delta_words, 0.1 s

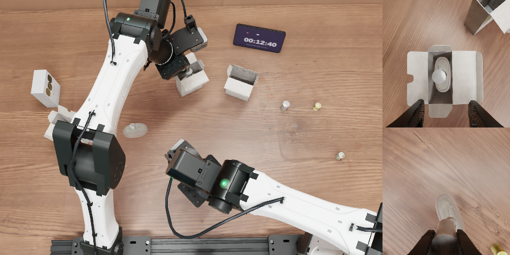R -3 785 138, -25 94 25, 71 0 70, 18. L -33 728 417, 41 89 21, 44 0 -90, 38. Camera 905, -1 95 32, 100 1 0

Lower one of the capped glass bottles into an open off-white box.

R right 7 down 11 tipnear 1 tipright 1 close 5 L left 3 down 8 tipnear 2 ccw 1 close 1
